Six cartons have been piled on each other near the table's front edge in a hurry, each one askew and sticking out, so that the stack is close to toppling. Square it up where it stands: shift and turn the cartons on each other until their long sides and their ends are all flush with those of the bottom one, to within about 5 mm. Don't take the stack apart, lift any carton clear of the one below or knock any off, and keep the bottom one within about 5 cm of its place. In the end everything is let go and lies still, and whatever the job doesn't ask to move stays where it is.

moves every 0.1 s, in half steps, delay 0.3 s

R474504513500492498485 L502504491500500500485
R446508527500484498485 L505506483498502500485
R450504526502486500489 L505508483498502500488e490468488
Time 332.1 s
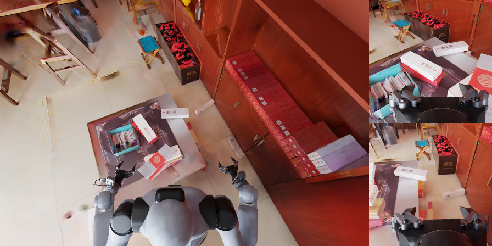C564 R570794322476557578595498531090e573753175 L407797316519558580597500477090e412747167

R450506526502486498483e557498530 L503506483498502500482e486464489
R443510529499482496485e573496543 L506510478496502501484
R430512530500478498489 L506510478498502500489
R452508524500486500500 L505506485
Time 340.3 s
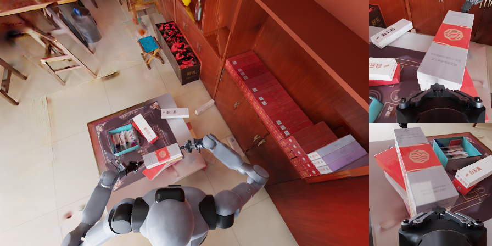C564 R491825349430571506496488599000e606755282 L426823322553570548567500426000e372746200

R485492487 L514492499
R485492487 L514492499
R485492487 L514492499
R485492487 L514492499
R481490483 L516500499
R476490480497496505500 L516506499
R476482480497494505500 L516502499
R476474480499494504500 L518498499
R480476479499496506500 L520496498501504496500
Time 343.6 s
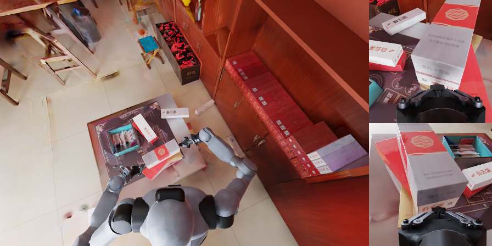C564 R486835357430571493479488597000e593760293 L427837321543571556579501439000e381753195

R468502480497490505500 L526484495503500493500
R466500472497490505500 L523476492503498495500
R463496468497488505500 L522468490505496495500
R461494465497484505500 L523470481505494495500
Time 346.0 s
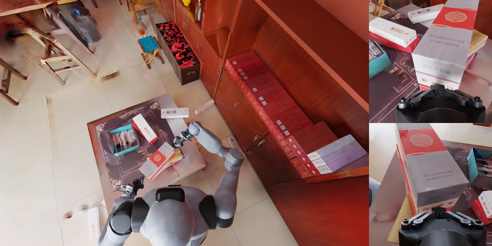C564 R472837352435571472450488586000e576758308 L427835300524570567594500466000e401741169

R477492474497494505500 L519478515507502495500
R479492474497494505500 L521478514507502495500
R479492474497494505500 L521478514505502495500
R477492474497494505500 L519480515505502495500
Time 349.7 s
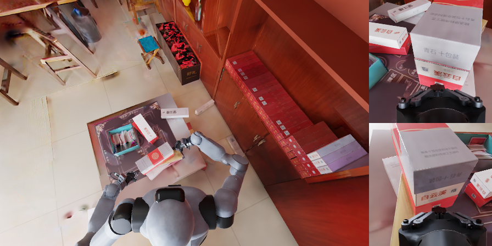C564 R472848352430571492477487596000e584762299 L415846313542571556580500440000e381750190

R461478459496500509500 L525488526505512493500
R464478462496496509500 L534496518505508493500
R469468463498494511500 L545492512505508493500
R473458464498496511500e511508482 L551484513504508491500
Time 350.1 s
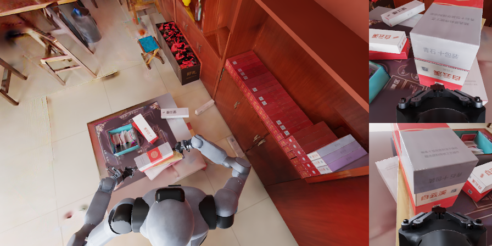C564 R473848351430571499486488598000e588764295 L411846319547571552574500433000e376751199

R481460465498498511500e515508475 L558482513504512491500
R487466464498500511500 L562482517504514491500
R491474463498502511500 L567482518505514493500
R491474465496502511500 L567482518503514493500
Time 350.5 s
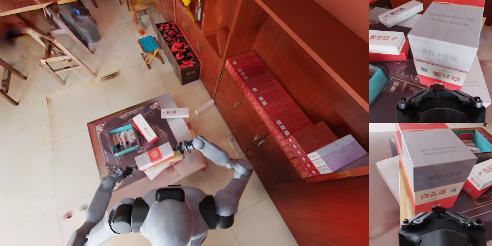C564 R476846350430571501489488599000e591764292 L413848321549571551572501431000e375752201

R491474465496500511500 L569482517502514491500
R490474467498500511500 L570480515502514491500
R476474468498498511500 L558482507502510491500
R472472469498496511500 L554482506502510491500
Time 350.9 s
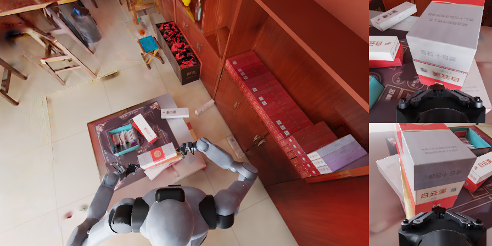C564 R483846349429571505495488599000e596763287 L418848324551571548568501426000e374755206

R472472471498496511500 L554482506502510491500
R470472471498498511500 L554482506502510491500
R466472470498496513500 L550484505502510491500
R462472471498494513500 L547484503502508491500
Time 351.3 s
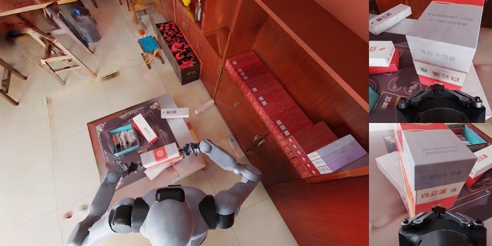C564 R488846349430571508499488599000e600762283 L423848326553571546565501424000e374756209

R462470471498494511500 L547484501502508491500
R462470473498496511500 L549484503502508491500
R464470472498496513500 L549482503502508491500
R460472471498494513500 L545482502502506491500
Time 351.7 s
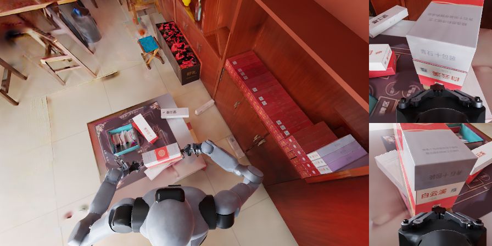C564 R491846348430571510501488599000e602761281 L425848327555571545563501422000e374757211

R454472472500492510500 L542484498502506491500
R452472475500492510500 L540484498502506491500
R452472475498492511500 L540482498502506489500
R452472475498492511500 L540482498502506489500
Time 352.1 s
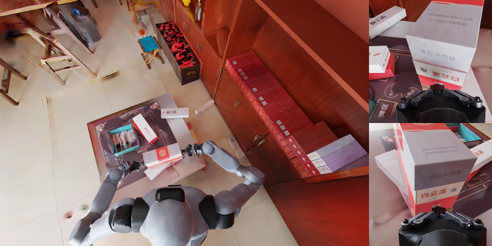C564 R492846348430571511503488599000e603760280 L426848328555571544562501421000e374758212

R452472475498492511500 L540482498502504491500
R452472473498492511500 L540482498502504491500
R452474473498492511500 L540482498504504491500
R452474473498492511500 L540482496504504491500
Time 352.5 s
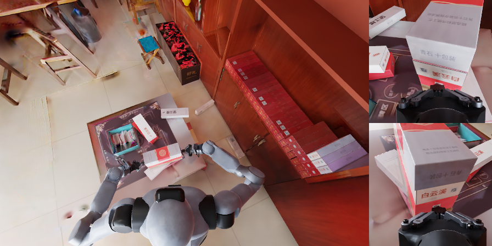C564 R492846348430571511503488599000e603760280 L426848328555571543561501421000e374758212

R452472475498492511500 L540482496502504491500
R452472475498492511500 L540482498502506489500
R452474473498492511500 L540482498502506489500
R452474473498494511500 L540482498502504491500
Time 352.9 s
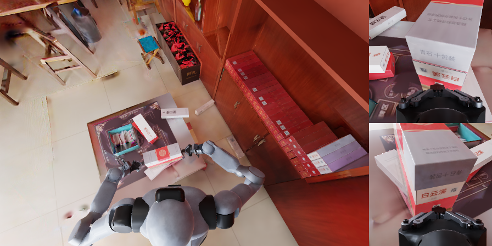C564 R492846348430571511503488599000e603760280 L426848328555571544562501421000e374758212

R452474473498494511500 L540482498502504491500
R452472473498492511500 L540482498502504491500
R452472473498492513500 L540482496502506491500
R452472473498492513500 L540482496502506491500
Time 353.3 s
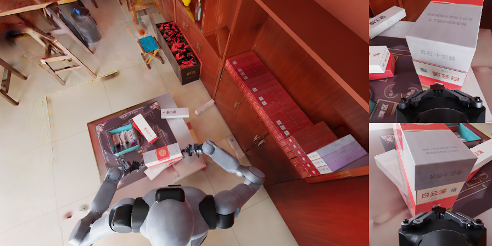C564 R492846348430571511503488599000e603760280 L426848328555571544561501421000e374758212

R456472474498492511500 L545482500504506489500
R459472475498494511500 L549482503504506489500
R465486476498494509500 L545486500502506491500
R469500475498494509500 L538490497500504492500
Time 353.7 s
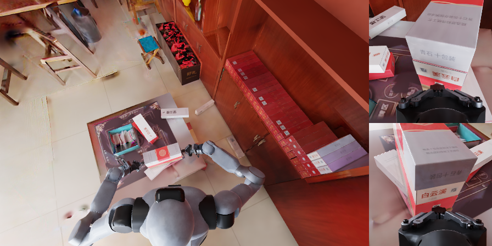C564 R492846348430571511503488599000e604760280 L426848328555571544561501421000e374758212

R490506490499498504500 L517496495499502496500
R513508506500502498500 L497502493498500498500
R513504506 L495504493
R518526507 L486528489
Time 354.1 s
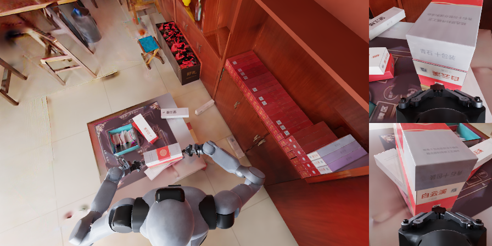C564 R494847348430571511504488599000e604760280 L427848328556571543561501421000e374759213

R520548508500498500500 L479550486500498500500
R508562500 L492562489
R495562495e471534495 L508558498
R477536488e474530493 L523532506
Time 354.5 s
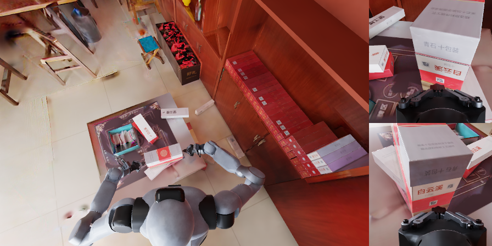C564 R496850350430571512504487599000e603761279 L425851327556571543561501421000e374759213

R469508486498500502500 L528510507
R452482481500494508500 L540488509503502493500
R437472471498490513500 L546478507504504491500
R444474472498492511500 L542478506504504491500
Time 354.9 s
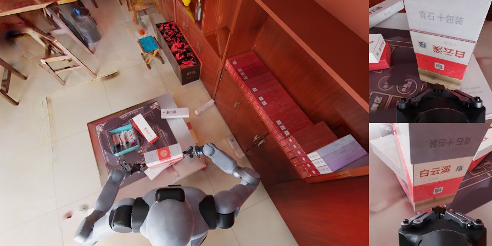C564 R495860348431571511503488599000e599765279 L426860326555571543562500421000e377763214

R435464480498486513500 L545476503504500491500
R424454484501482514500 L551474502504498489500
R422458495501478514500 L551474500506494489500
R424468496499474515500 L553472500506490489500
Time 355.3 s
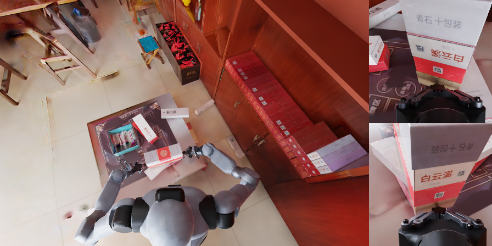C564 R493859348430571510502488599000e598766280 L427860327555571544562500422000e378764214

R424474498498474513500 L555472500504488487500
R426476498498474511500 L557470499504488487500
R427476492498476511500 L557470499506492487500
R431476489498478513500e452514527 L559470501506494487500
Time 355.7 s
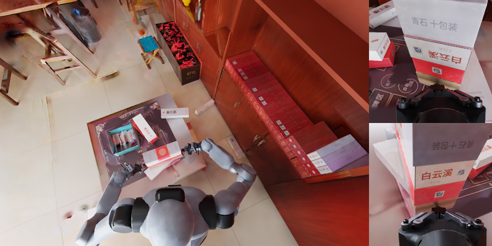C564 R491857353429570504493488599000e594766286 L427860327550571549569501427000e380764210

R434484474498482511500 L555470500506498487500
R435488468498488511500 L553470500506500489500
R431484460496486513500 L550460496508500488500
R429480457496482513500 L548450493508498488500
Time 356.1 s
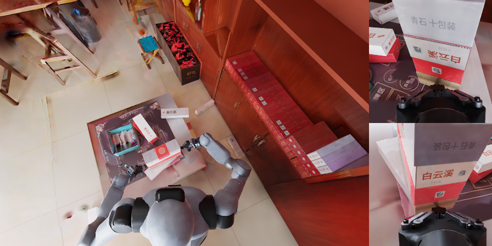C564 R489858357429571497484488598000e587766292 L427860325546571553575501434000e383764205

R422480452496478511500 L544452485508494488500
R419480450498476509500 L543458481508490488500
R417480449498476511500 L543464478508490488500
R418480444496474511500 L541464478508490488500
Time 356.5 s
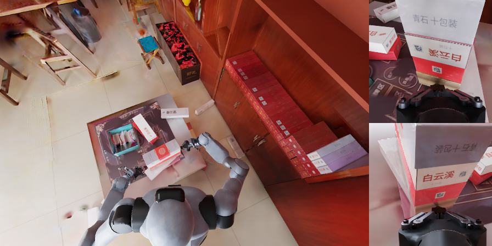C564 R487859357429570494480488597000e584767294 L427858322543571555578501437000e385762200

R418482443496474511500 L539462478510490488500
R420482444496476509500 L540460484510490488500
R429484448496480509500 L540460498510496488500
R433484450496482509500 L542460506510498490500
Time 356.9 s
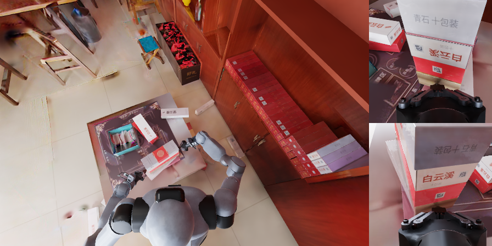C564 R482859355430570488471488595000e580767297 L426858314537571559584501446000e388759191

R435484447496482509500 L538460509510498490500
R435482447496482509500 L540460507510498490500
R437482447496484509500 L539460511512498490500e523500481
R439482449496484511500 L540460517512498490500e522504486
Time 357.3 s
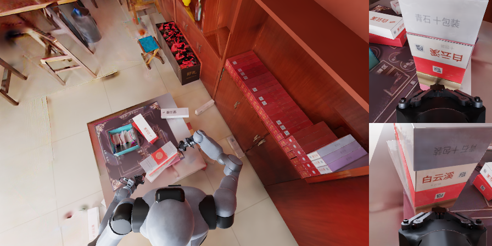C564 R478859353431571483465488593000e576767299 L425858308534571562587501451000e392756185

R440482451496484511500 L538460517511500492500
R437482449496484509500 L536460518511500492500
R437482449496484509500 L536462518511500492500
R442482450496486509500 L536462519510500490500
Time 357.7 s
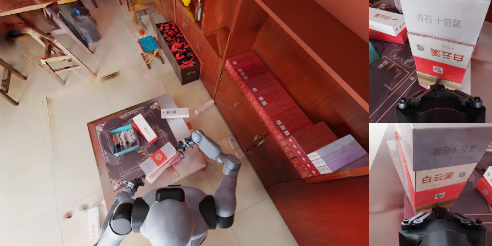C564 R476859352432571481461488591000e574767300 L425858305532571563589500455000e395755182

R446482451496488509500 L539460525512502490500
R448482453496488509500 L540460529513504491500
R449482455496488509500 L538460529513504491500
R447482455496488509500 L538462529511504492500
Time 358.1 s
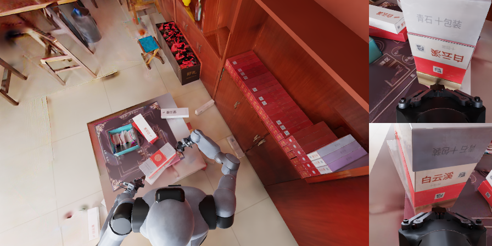C564 R475859351433571479459488590000e573767301 L425858303530571563590500457000e396754180

R447482455496488509500 L538462529511504492500
R449482455496488511500 L538462529511504492500
R449482455496490511500 L538462529511504492500
R449482455494490509500 L538462529511504492500
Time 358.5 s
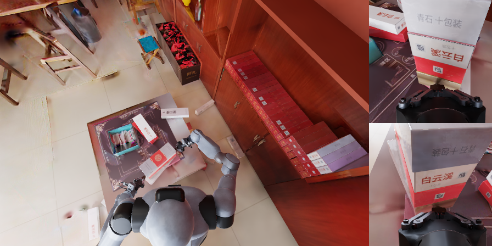C564 R475859351433571479459488590000e573767301 L425858303530571564590501457000e396754180

R449482455494490509500 L540462529511504492500
R449478459496490509500 L541468531511504492500
R450472463496490509500 L541474531510504490500
R450466463496490511500 L541472531510504490500
R450462461496490511500 L541468531510504490500
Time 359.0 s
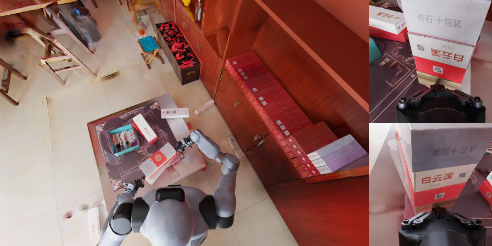C564 R475859351433571479459488590000e572767302 L425858303530571564590501457000e396754180

R443466458496488511500 L537466523513502491500
R436470455496486511500 L534466518513498491500
R436472455496486511500 L534466516511500492500
R436476453496486511500 L534466516508500490500
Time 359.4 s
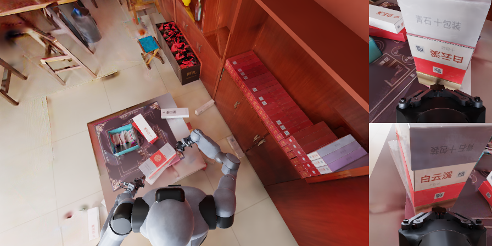C564 R475858351433571478458488590000e573767302 L425859303530571564590501457000e396754180

R438478453496486511500 L534464518510500490500
R438478453496486511500 L534464516511500492500
R440478452496486509500 L534464518511500492500
R440478452496486509500 L534462520511500492500
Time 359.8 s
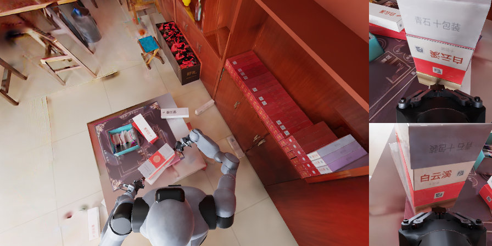C564 R473857350433571477456488589000e572766302 L424859301528571565591501460000e398753178

R440480452496486509500 L532462520511500492500
R444480454496488509500 L535462524513502491500
R449480457496488511500 L536462530513504491500
R451480458496490511500 L537464532511504492500
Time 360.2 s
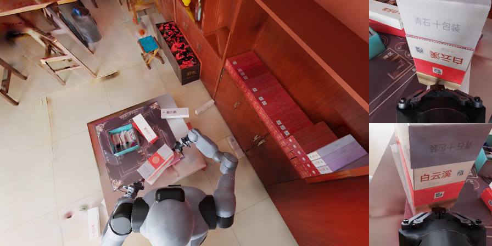C564 R471857349434571475454488588000e570766303 L423859299526571565592501462000e399752177

R451480458496490509500 L537464532511504492500
R451480458496490509500 L537464532511504492500
R451480458496490509500 L537464532511504492500
R451480456496490509500 L537464532511504492500
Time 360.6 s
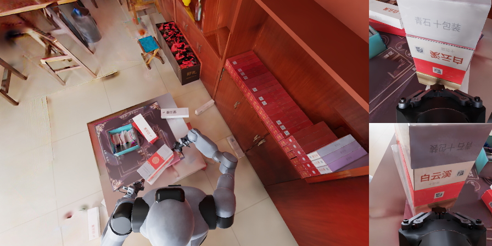C564 R470857349434571475453488588000e569767303 L423859298526571566593501462000e399751176

R451480458496490509500 L537464532511504492500
R451486456496490509500 L537462532511504492500
R449494457496490509500 L537462532511502492500
R449492455496488509500 L538456527513502491500
R448488453496486509500 L539452523513500491500
R448486451496484509500 L538454519513498491500
R448486451496484509500 L539458521513498491500
R448484451496486509500 L537458523513498491500
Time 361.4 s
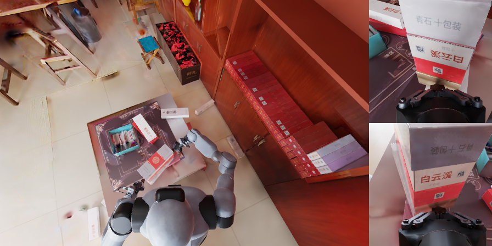C564 R469858349434571474453488587000e568767304 L423859297525571566593501463000e400751175

R450484451496486509500 L537458523513498491500
R450484451495484507500 L537458523513498491500
R450486451495484507500 L537460523513498493500
R452486452495486507500 L536460528513500493500
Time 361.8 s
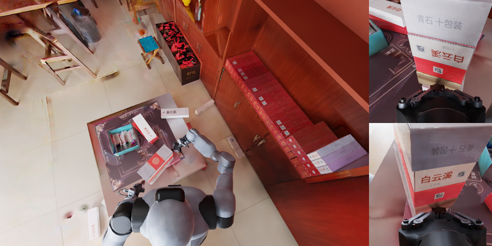C564 R468858348435570472450487586000e566767304 L424858294523571567594500467000e402749173

R457486455495488507500 L539460533513502491500
R459486457496490509500 L538458538513504491500
R459486457496490509500 L538458538513504491500
R459486457496490509500e488500502 L538458538513504491500
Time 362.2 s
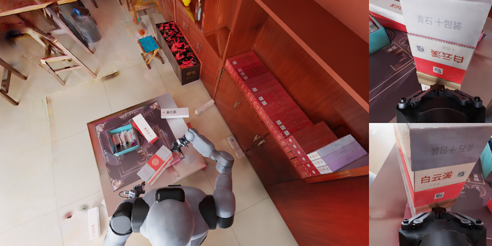C564 R467858347436571470447488584000e564767305 L424858292521571567595501470000e405748171

R459486457495490507500 L536460538513504491500
R459484457495490507500 L536460538513504491500
R459484457495492507500 L536458538513504491500
R457484457496492509500 L536458538513504491500
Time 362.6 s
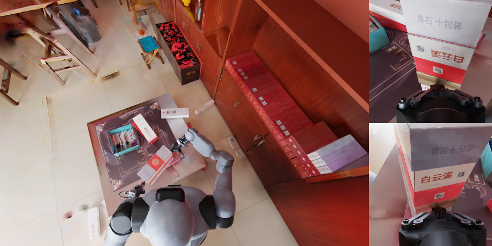C564 R467859347436571470447488584000e564766306 L424858292521571567595501470000e405748171

R457484457496490509500 L536460538513504491500
R459484457496490509500 L536460538513504491500
R463488458495490507500 L538460540513504491500
R466492462495492507500 L539458543513504491500
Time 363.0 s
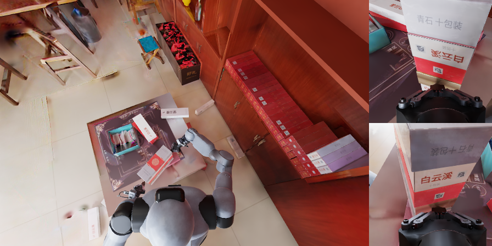C564 R467859347436571470447488584000e564766306 L424858292521571567595501470000e405748171

R470496463495492505500 L535472536511504494500
R473498464495492505500 L532488530509504494500
R491500487496496503500 L517498513505502495500
R510502510500500498500 L503504495502500498500
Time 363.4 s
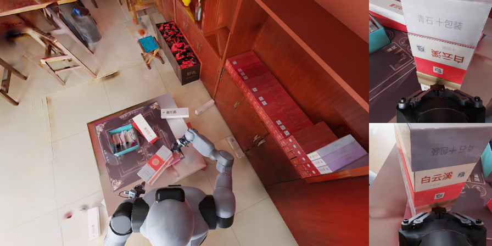C564 R467859347436571470447488584000e564766306 L424858292521571567595501470000e405748171

R512504512 L500504492
R515526513500502498500 L493524487
R516546511500504500500 L486546480498502498500
R506558501 L492558489
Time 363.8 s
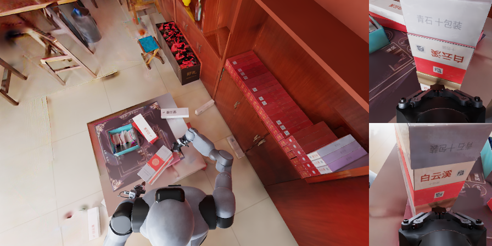C564 R468859348436571469447488584000e563766306 L424859292521570568595501469000e405749171

R500560490 L503558504
R484534479 L517532515
R483514475 L522510520502500498500
R469494467499494504500 L526486530506502497500
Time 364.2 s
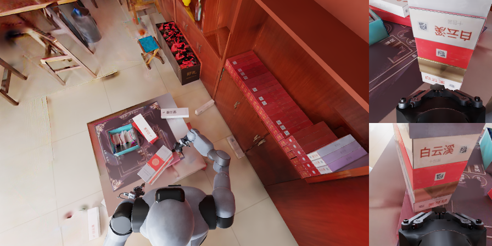C564 R470868350436571471448488585000e559767306 L422868290522571567595500468000e404752173

R460486459497492507500 L529472535509502496500
R463480464496496509500 L529460543511506494500
R461474465496500511500 L531448553513512493500
R467474468496506511500 L527450564513518493500
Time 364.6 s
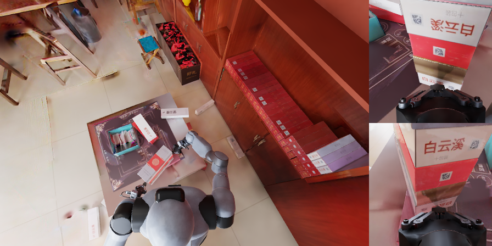C564 R468871347436571471448488585000e558769305 L424871292522571567595500468000e405756176

R472474471496508511500 L524456573513520493500
R472474469496510513500 L523462575511522494500
R467472468496510513500 L524468571511522494500
R469472465496508511500 L528468570511522492500
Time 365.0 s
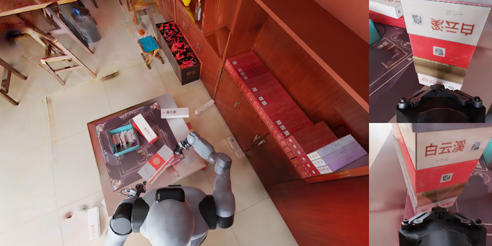C564 R471870347434571475454488588000e563769303 L424869295527571565592500461000e401756178

R467472468496508511500 L531468567511522492500
R465470468496510513500 L534468569511522492500
R465470468496510513500 L537468566509522492500
R463468468496508513500 L538468562509520492500
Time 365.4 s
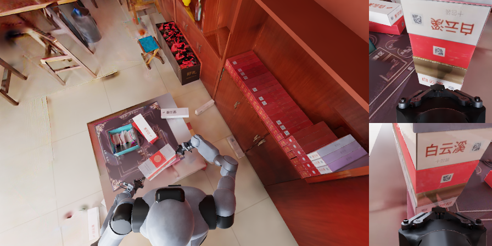C564 R475870348432571484466488593000e572770298 L422869303536571561586500449000e394759186

R459468469499506515500 L540470558509518492500
R453466468499500515500 L543476543508514490500
R449464467496494513500 L545480532508508490500
R449460467496492513500 L550480525508506490500
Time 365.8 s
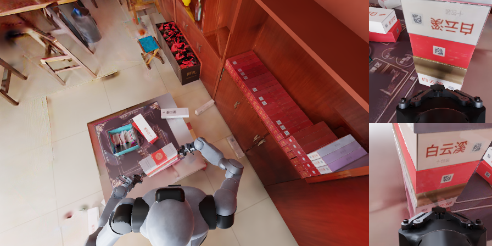C564 R480870349430571493478488597000e579771293 L422868311542571556580501440000e388762195

R449456469496492513500 L552476525508506490500
R448458471498494513500 L550470525508506490500
R448464471498494513500 L552470525508506490500
R450466473498494513500 L554470526508506490500
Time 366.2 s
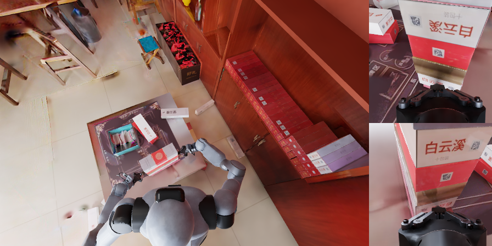C564 R482870349430571494480488597000e582770291 L422870314544571555578500437000e387764198

R454470472498494513500 L556470528508506490500
R454470472498494513500 L556470526508506490500
R454470470496494513500 L556470524508506490500
R448468471497492515500 L553470522508506488500
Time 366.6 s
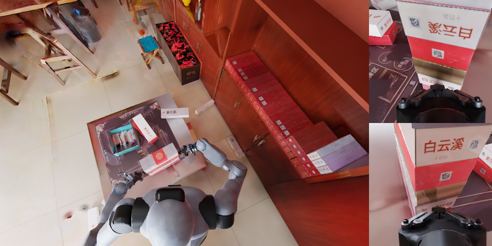C564 R484868349430571496481488597000e584770291 L424870315544571555577501436000e387764199

R444468472499492515500 L551470521508506488500
R443470470498492513500 L548470519506504491500
R443470470498492513500 L548470519508504490500
R441470471498492513500 L548470519508504490500
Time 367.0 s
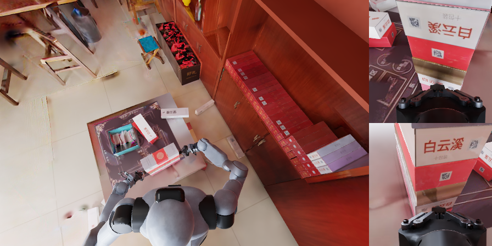C564 R485868349430571496482488598000e585770290 L425870316545571554577501436000e387765200

R441470471498492513500 L548470519508504488500
R441470471498492513500 L548470517508504488500
R441470471498492513500 L548470517508504488500
R445470470498490513500 L552468516508504490500
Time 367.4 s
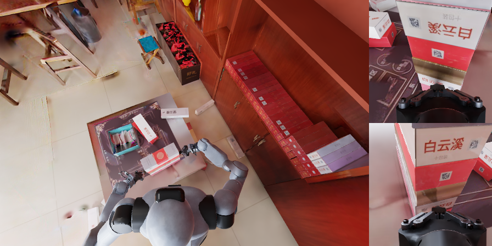C564 R485868349429571496482488598000e585770290 L425870316545571554577501436000e387765200

R449472469498490513500 L556468514508504490500
R457488469498492509500 L551478509506502491500
R466504470495492507500 L545488503502502491500
R487508486497496505500 L526496495501502494500
R505504507500500500500 L506504489499502496500
R512504512500502498500 L499506486497500496500
R526488517500502498518 L486490478498500498518
